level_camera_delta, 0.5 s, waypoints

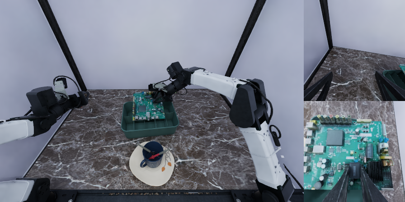R 17 424 511, -73 68 6, -7 -15 99, 23. L -379 369 482, 6 25 97, 97 -22 0, 95. Camera 578, -1 65 76, 100 1 0

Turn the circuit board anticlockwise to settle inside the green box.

R503528491490495500488 L500500500
